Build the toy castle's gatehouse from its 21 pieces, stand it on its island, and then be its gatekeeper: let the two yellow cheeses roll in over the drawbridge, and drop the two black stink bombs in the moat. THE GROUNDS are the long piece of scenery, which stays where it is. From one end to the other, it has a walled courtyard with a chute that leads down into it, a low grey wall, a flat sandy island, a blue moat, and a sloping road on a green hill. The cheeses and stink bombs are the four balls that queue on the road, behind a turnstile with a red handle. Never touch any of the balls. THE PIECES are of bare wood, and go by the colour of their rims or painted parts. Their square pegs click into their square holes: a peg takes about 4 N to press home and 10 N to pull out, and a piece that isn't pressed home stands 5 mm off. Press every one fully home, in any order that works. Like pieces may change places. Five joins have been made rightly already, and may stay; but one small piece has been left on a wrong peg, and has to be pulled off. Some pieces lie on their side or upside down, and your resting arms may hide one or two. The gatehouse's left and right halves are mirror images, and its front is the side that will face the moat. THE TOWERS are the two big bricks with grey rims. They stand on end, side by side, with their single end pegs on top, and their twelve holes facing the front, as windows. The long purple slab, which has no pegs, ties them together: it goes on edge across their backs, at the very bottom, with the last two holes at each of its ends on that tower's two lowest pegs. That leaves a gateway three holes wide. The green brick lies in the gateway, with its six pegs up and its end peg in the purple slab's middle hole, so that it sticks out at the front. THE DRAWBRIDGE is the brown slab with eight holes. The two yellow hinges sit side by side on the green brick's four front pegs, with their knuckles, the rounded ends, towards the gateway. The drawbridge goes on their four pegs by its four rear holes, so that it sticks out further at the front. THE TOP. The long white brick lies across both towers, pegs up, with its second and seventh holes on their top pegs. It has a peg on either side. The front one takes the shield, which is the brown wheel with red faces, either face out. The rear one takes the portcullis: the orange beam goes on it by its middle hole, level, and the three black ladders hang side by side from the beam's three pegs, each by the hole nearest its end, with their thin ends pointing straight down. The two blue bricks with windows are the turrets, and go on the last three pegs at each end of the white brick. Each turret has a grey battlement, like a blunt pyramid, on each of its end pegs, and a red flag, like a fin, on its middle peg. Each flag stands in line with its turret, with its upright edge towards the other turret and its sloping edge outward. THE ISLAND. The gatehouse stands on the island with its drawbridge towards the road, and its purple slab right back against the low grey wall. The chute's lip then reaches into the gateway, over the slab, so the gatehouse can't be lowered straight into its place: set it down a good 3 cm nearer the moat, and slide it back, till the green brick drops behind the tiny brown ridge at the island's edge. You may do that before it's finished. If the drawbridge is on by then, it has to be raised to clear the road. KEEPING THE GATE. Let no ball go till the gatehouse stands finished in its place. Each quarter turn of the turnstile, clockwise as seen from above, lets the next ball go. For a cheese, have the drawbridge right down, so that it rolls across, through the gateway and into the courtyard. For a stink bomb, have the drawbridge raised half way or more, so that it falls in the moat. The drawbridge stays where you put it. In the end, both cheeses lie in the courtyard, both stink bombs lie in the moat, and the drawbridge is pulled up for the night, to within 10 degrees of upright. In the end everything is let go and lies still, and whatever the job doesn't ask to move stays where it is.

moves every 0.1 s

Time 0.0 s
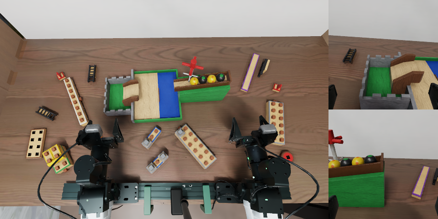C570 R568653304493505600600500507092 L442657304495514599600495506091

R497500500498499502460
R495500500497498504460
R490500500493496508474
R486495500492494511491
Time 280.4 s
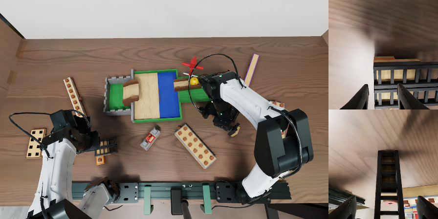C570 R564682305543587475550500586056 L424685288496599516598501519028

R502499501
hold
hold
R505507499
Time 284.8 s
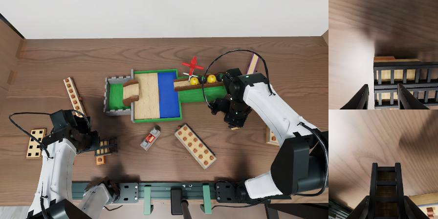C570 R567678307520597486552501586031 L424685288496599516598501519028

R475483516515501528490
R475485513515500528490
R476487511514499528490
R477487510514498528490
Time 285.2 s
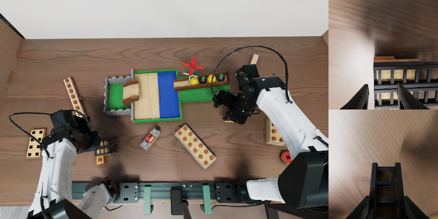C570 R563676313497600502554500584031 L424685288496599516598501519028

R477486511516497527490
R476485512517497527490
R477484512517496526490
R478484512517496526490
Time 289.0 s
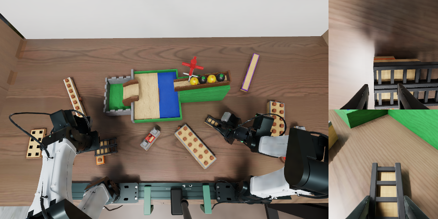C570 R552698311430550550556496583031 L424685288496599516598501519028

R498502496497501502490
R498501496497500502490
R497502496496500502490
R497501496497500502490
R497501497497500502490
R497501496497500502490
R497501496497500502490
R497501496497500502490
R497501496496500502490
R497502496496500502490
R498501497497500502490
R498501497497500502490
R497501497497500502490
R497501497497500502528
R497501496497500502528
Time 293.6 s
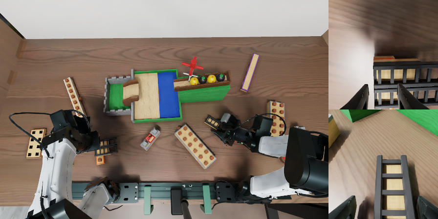C570 R552700309430554548557502582057 L425685288497599514598500519028

R508486494502499502500 L501487502493500499500
R512479496506498502500 L499482504492499499500
R515474498508497501500 L499483506493499500500
R514472501511496501500 L499487505494499501500
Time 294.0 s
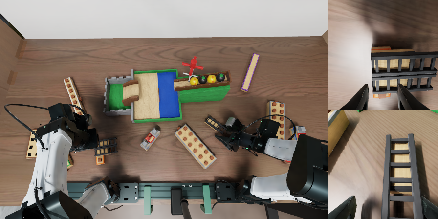C570 R557699303431556545560509580057 L425681287501600505598499519028

R513471507514496500500 L499491504495499501500
R511473508514496500500 L499497503497499501500
R509475508512496500500 L499500504
R508477508511496501500 L500502503
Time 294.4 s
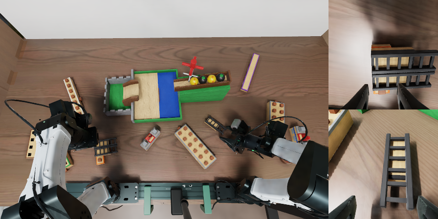C570 R560696301430556545559507581057 L425681287501600501598499519028

R508477509511497501500 L500503502498500501500
R506479511511497501500 L500502502
R506480511511498501500 L500501502
R506479509510498501500 L499500503
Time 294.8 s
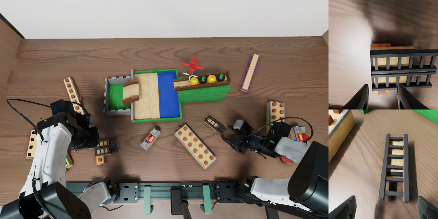C570 R562695300430555545557506582057 L426682287501600499598499519028

R507479508509499501500 L499499503
R506480511510499501500 L499499503
R505482513510499501500 L499499503
R502483512508499501500 L499499503
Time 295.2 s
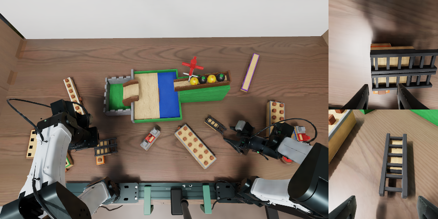C570 R563694299430555546557504582057 L426682287501600499598499519028

R502483511507499502500 L499499503
R502484511507499502500 L499499503
R502484512508500502500 L499499503
R502484512507500502500 L499499503
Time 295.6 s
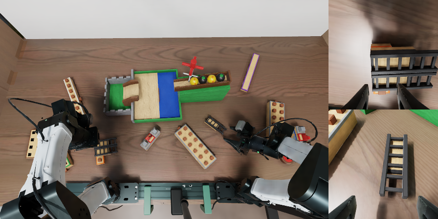C570 R563693299430555546556503583057 L425682287500600499598500519028

R501484511507500502500 L499499502
R502484511507500502500 L499499502
R502485511507500502500 L500498502
R502485511507500502500 L500498502
R502485511507500502500 L500498502
R502485511506500502500 L499498502
R502485511507500502500 L499498502
R502485511507500502500
R502485511507500502500
R502485511507500502500
R502485511507500502500
R502485511507500502500
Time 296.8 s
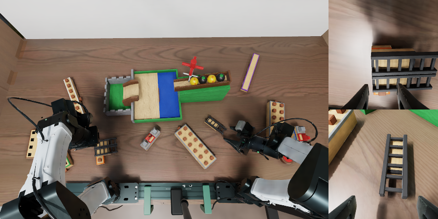C570 R563693299430555546556503583057 L425681288500600500598500519028

R502485511507500502500
R502486510506500502500
R502488509505500502500
R502488509505500501500
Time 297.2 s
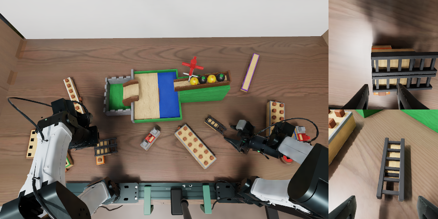C570 R563692300430553547556502583057 L425681288500600500598500519028

R501489508505500501500
R501489508505500501500
R501490507504500502500
R501490507504500502500
R501490507504500502500 L500508499
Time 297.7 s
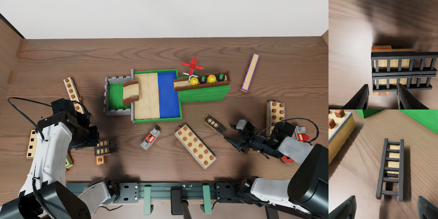C570 R563692300430553547556502583057 L425681288500600500598500519028

R501490507504500502500 L500515499500499501500
R501490507504500502500 L501517497
R501490507504500501500 L504521490497500499500
R501490507504500501500 L505521489496500499500
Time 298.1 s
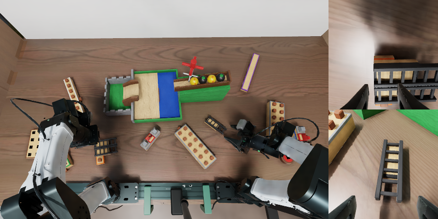C570 R563692301429553547556501583057 L424684291498600503598501520028

R501491506503500501500 L505519489496500499500
R501492505503500501500 L505518489496500499500
R501493505503500501500 L505516490497500499500
R500493505503500501500 L505516489496500498500
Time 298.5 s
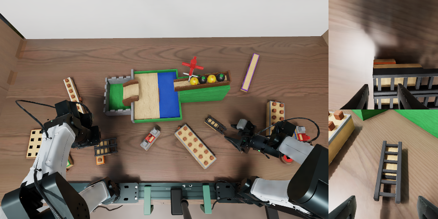C570 R563691301429553548556501583057 L424687291498600503598502520028

R500493505503500501500 L505517489496500498500
R500493504 L505515489497500498500
R500493504 L506512489497500498500
R501493504 L505510489497500499500
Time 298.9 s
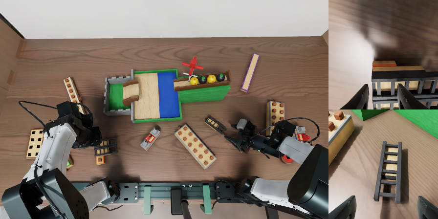C570 R563691301429552548556501583057 L424689290498600502598502520028

R501494504 L505509490497500499500
R501494504 L505509490497500499500
R500494504 L505509490497500499500
R500494504 L505508490497500499500
R500494504 L505508489497500498500
R500494504 L505508489497500498500
R500494504 L505508489497500499500
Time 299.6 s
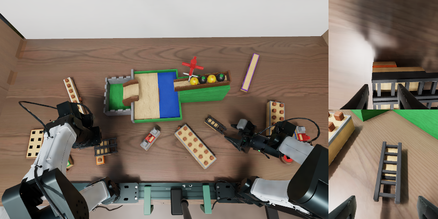C570 R563691301429552548556500583057 L424689290498600503598502520028

R500494504 L505508489497500499500
R501495503 L505508489497500499500
R500497502 L505508490497500498500
R500499501 L505508490497500499500
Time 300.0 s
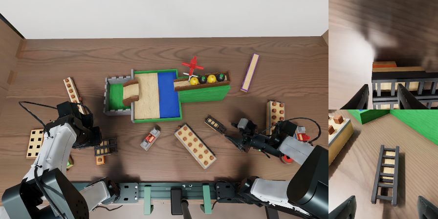C570 R563690302429551549556499583057 L424690290498600503598502520028

L505508490497500499500
L505508490497500499500
L505508490497500499500
L505508490497500499500
L504506492
L502503496
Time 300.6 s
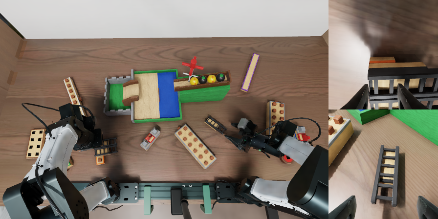C570 R563690302429551549556499583057 L425691288499600500598501519028

L501502498
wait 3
L500504499
L500506499
L500507499
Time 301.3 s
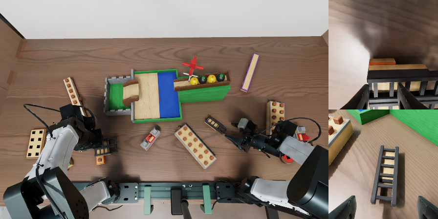C570 R563690302429551549556499583057 L425692288498600501598501519028

L501506498
L500503498
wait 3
L500501499
L500501499499499501500
hold
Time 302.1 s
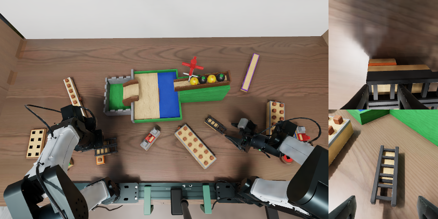C570 R563690302429551549556499583057 L425693288498600500598502520028

hold
hold
hold
L501501500500500500480
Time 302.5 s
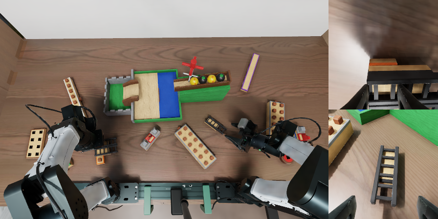C570 R563690302429551549556499583057 L425693288497600500598503520024

L501501500500500500480
L501501500500500499489
L501501500500501499490
L501501500500501499490
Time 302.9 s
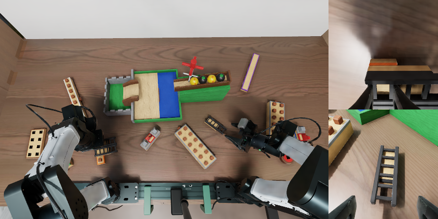C570 R563690302429551549556499583057 L425693288497600500598503520019

hold
L501493500
L501484500
L504473507501496499490
L505463519504492500490
L508464535508484502490
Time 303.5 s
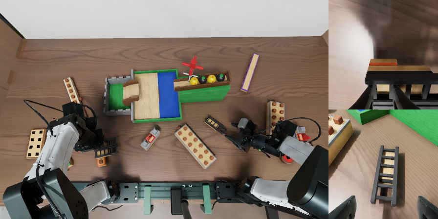C570 R563690302429551549556499583057 L428688287499600495597503523019

L514471538508478501490
L519486534505475500490
L519497529503475498490
L514501521503480498490
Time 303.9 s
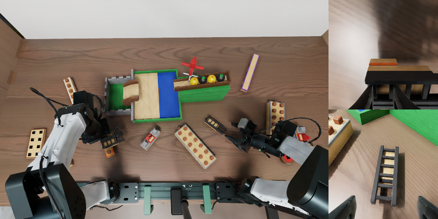C570 R563690302429551549556499583057 L433686295498600496591504541019

L508503518504485499490
L504504516505491499490
L503507511503494499490
L503507506502496498490
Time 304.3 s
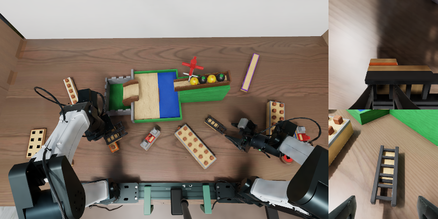C570 R563690302429551549556499583057 L434689299498600499587502550019

L504508502501497498490
L504506501
L504506501
L504507501
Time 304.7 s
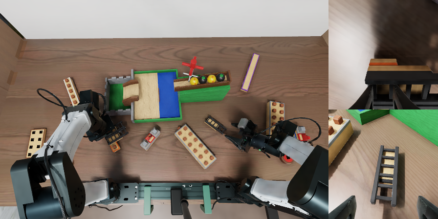C570 R563690302429551549556499583057 L435691299498600500585502552019

L503508500
L503506500
L503503500
L503500501
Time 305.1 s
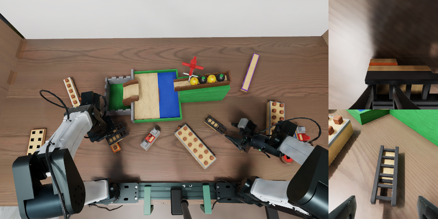C570 R563690302429551549556499583057 L435693299498600499585502552019

L503499501
L503499501
L503499502
L503499502
L503499502
L503499502
L502499501
L502499501
hold
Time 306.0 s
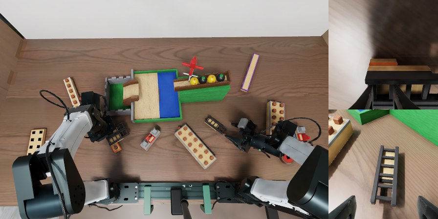C570 R563690302429551549556499583057 L435693299499600500585501552019

hold
hold
L500499501500500499514
L500499501500500500510
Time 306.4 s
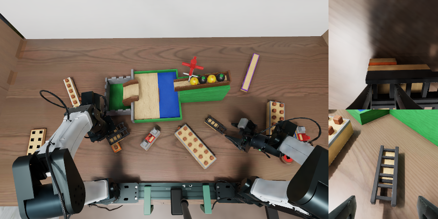C570 R563690302429551549556499583057 L436693299499600500585501552026

L500499501500501500506
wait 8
L499499502
L499499502
L499499502
L499499502
L499499502
L499499502
L499499502
hold
L500499502
L500499502
L499499502
L499499502
L500498501
L500498501
L499499502
L499498502
L500498502
L500498502
L499499502
L499499502
R502500500498500498500 L500490502
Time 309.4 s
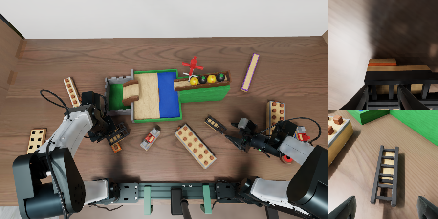C570 R563690302429551549556499583057 L436693299499600499586501551029

R504500500496500496500 L500481501
R509501500494501492500 L501469508
R513503500492501489500 L502460515504502501500
R511504499493501489500 L502465517506502501500
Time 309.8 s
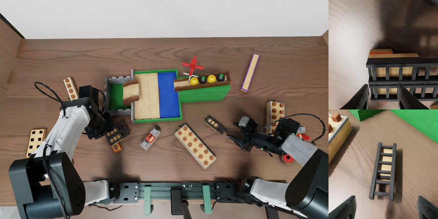C570 R565689302432556547557500582057 L436685300500600497587502550029

R512504497492500488500 L508468521506504501500
R513504495491500487500 L514469522504507501500
R515503496490500485500 L517467527505509501500
R512504497493499488500 L511479520503505501500
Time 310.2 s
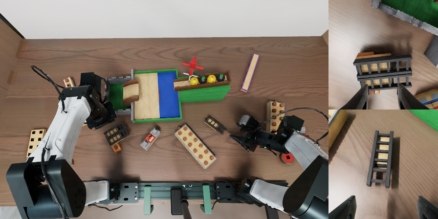C570 R568688301438566542558501582057 L441675308499600502590500543029

R513503495492500488500 L515484518502506501500
R514502493491500487500 L521484519501508501500
R516499493490500485500 L526479524502510501500
R514500495493499487500 L518484518502507500500
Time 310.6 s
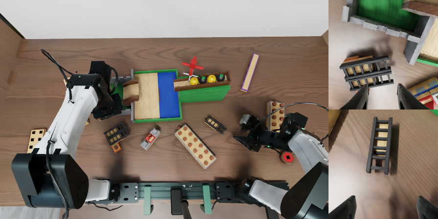C570 R572687300445575537558502581057 L448669314499600503594500533029

R514500493492500487500 L520487517502507501500
R515498490491500486500 L525488517502509501500
R517495490491500484500 L532486521502511501500
R515498493493499487500 L521489515502507501500
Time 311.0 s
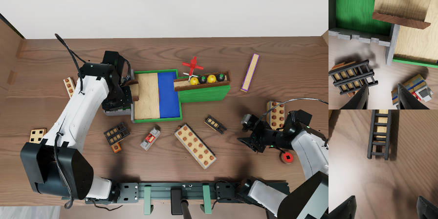C570 R575685297453583531558502581057 L457665320500600505598499522029

R515497491492499487500 L523491513502507501500
R516496488491500486500 L528492513502509501500
R518492487491499484500 L536491516502511501500
R516495491493500487500 L524493511502508501500
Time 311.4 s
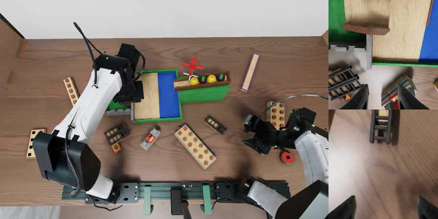C570 R578683294462589525558503581057 L468662325501600507599499511029

R516494489492500487500 L524495509502508501500
R517492486491500486500 L529495509502509502500
R519488484491499484500 L538495511502511502500
R517492489493499486500 L527497507502508501500
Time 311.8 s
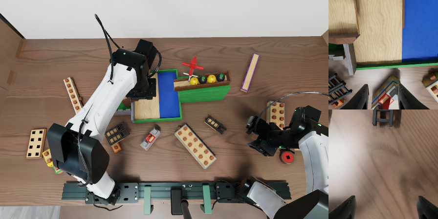C570 R582680290471594518559503581057 L479661328501600508600499499029

R517491488493499486500 L526498506502507501500
R517489484491499485500 L530498505502508501500
R518485482491500484500 L539498505502511501500
R516489488494500486500 L527500503502507501500
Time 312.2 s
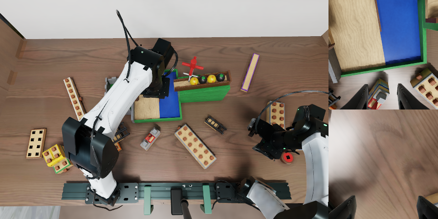C570 R585676286481598511559502581057 L490661329503600509599498489029

R516491488494500487500 L526501502502507501500
R515490486493499488500 L530501501502508501500
R516487485492499487500 L539502500502510501500
R514490490494499489500 L528502499502507502500
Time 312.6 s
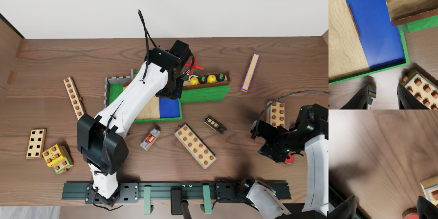C570 R587672282490599505559502580057 L502661329504599511598498479029

R513492491495499490500 L527504498502507502500
R511493490495499491500 L529504497502507501500
R511491489495499490500 L537506495502509501500
R510493492496499491500 L527505496502507501500
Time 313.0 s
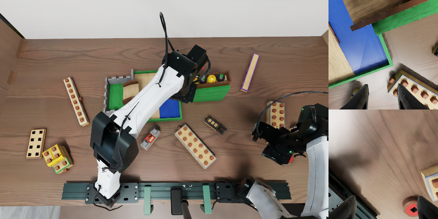C570 R589670279495600502559501581057 L513663327505599511595499469029

R508495495497499493500 L526506495502507501500
R507497497497500495500 L529506495503507501500
R506498497498500496500 L536508494503509500500
R505498498498499496500 L538512491503509500500
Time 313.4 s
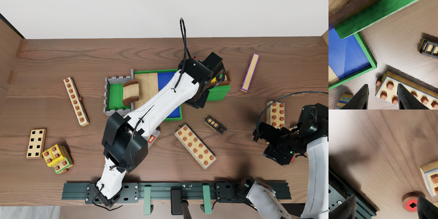C570 R590669279497600502559501580057 L523666323506599512592499460029

R505499497498499496500 L538514490503509500500
R505499497498499496500 L537514489503509500500
R505499497498499496500 L525509494503506500500
R505499497498499496500 L523512494503505499500
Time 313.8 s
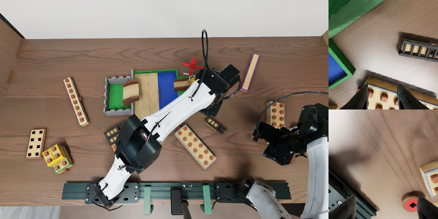C570 R590669279497600502559500580057 L534670318508599512587499451029

R505499497498499496500 L524514494503505499500
R504499498498499497500 L526518490503506500500
R502499499 L520517490502505501500
L513517494502504501500
